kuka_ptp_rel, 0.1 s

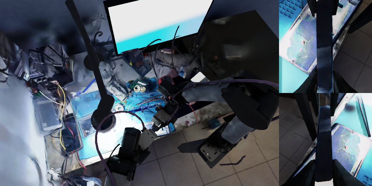R joints 12 105 45 -30 -57 -87, 226 -117 44, -17 82 -55, 98 19 -3, 20. L joints -52 102 57 -19 14 26, 211 -24 53, 7 -48 -87, -99 -16 1, 18. Camera 183 14 762, 29 -22 -93, -61 -80 0

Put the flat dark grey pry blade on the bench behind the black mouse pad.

R: PTP_REL {A1 0.11, A2 0.03, A3 0.12, A4 0.01, A5 0.23, A6 0.19}
R: GRIP(0.0)
L: PTP_REL {A1 -0.04, A2 -0.05, A3 -0.13, A4 0.08, A5 -0.02, A6 -0.05}
L: GRIP(0.0)
